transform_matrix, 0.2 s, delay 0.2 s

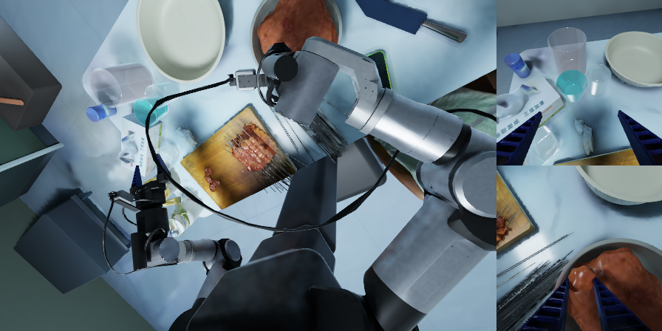R 430 -230 126, 25 43 -87, 85 -53 -1, 34. L 443 230 240, 83 -10 -56, -13 -99 -2, 103. Camera 392 -399 787, -19 51 -84, -60 -74 -32
right matrix: 0.465 0.848 0.254 0.430 0.734 -0.529 0.426 -0.230 0.495 -0.012 -0.869 0.126; gripper: 0.034
left matrix: 0.550 -0.132 0.825 0.443 -0.093 -0.991 -0.096 0.230 0.830 -0.024 -0.557 0.240; gripper: 0.103

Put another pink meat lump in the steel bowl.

right matrix: 0.513 0.813 0.276 0.446 0.711 -0.582 0.393 -0.290 0.481 -0.005 -0.877 0.118; gripper: 0.000
